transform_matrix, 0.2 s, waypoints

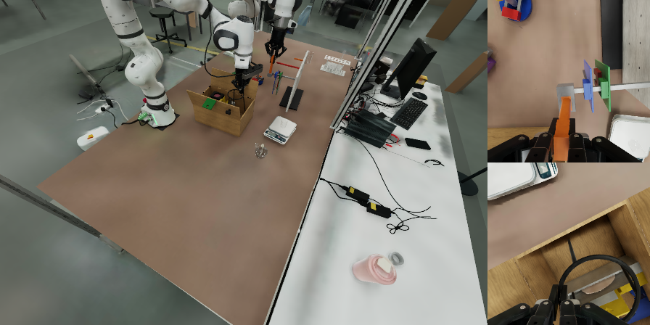R 414 -275 216, 0 3 -100, -37 -93 -3, 8. L 481 -10 301, -1 -12 -99, 100 1 -1, 15. Camera 847 -1159 868, -23 55 -81, 88 47 7
right matrix: 0.929 -0.370 0.001 0.414 -0.370 -0.928 0.034 -0.275 -0.011 -0.032 -0.999 0.216; gripper: 0.008
left matrix: -0.014 1.000 -0.006 0.481 0.993 0.014 -0.115 -0.010 -0.115 -0.008 -0.993 0.301; gripper: 0.015

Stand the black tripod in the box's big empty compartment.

right matrix: 0.930 -0.368 0.003 0.418 -0.368 -0.929 0.033 -0.273 -0.010 -0.032 -0.999 0.191; gripper: 0.000
left matrix: -0.012 1.000 0.016 0.491 0.993 0.014 -0.119 -0.009 -0.120 0.015 -0.993 0.300; gripper: 0.000
